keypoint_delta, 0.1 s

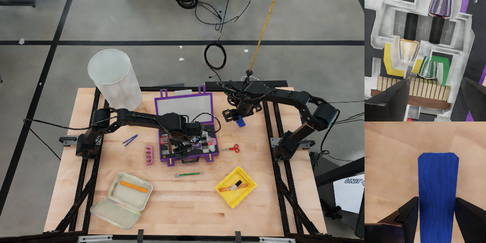R 269 979 460, 0 100 0, 94 0 34, 33. L -29 987 325, 5 100 0, 29 -1 -96, 50. Camera 1055, -1 91 41, 100 1 0

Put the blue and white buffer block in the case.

R475492485528501511467501487 L476501494507499497491500500
